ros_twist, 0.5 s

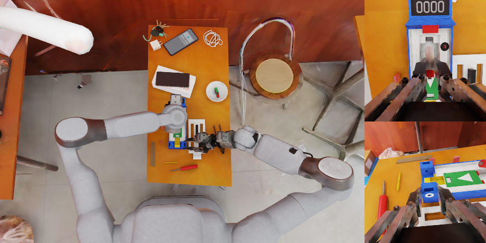R 361 -44 48, 3 81 -58, 100 -3 1, 28. L 488 -10 53, 27 -2 -96, -6 -100 0, 14. Camera 118 -30 1391, 25 0 -97, -1 -100 0

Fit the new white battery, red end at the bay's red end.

right_twist: {linear: {x: 0.000, y: 0.000, z: 0.000}, angular: {x: 0.00, y: 0.00, z: 0.00}}
right_gripper: {position: 0.000}
left_twist: {linear: {x: 0.014, y: -0.004, z: -0.011}, angular: {x: 0.01, y: 0.01, z: 0.06}}
left_gripper: {position: 0.000}
